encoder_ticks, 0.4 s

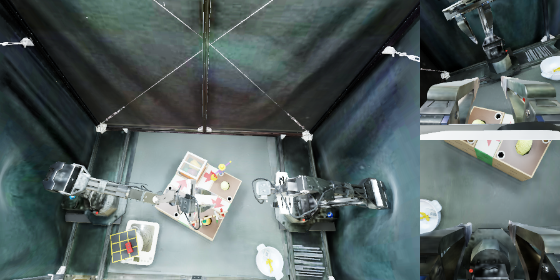R joints 0 -41 24 0 93 1, -2 -289 286, 1 22 -97, 100 0 1, 44. L joints -8 -5 22 -81 -12 99, -22 -54 305, 6 -97 -25, -93 4 -36, 29. Camera -220 -21 1244, 43 -1 -90, 3 -100 3
2045,1580,2325,2048,3107,2055,44,1958,1994,2303,1132,1910,3179,29

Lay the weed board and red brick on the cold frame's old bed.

2045,1580,2325,2048,3107,2055,44,1633,1917,2431,1110,1515,3197,28
